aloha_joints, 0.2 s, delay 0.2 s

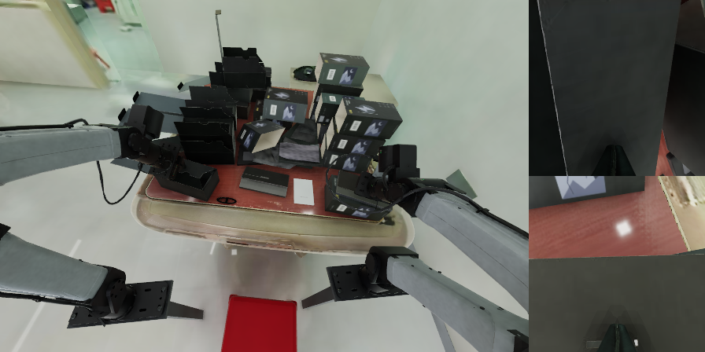R joints -4 50 26 -28 13 17, 241 -367 92, 58 -27 -77, -43 -90 -1, 0. L joints -12 90 55 -27 6 -81, 359 215 88, 45 -21 -87, 80 -33 49, 0. Camera -68 0 567, 61 -8 -79, -8 -100 4
[-0.211, 1.564, 0.966, -0.469, 0.112, -1.415, 0.00, -0.072, 0.879, 0.455, -0.488, 0.231, 0.296, 0.00]

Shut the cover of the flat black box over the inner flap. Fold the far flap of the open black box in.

[-0.177, 1.470, 1.008, -0.634, 0.115, -1.372, 0.00, -0.162, 0.937, 0.650, -0.750, 0.138, 0.226, 0.00]
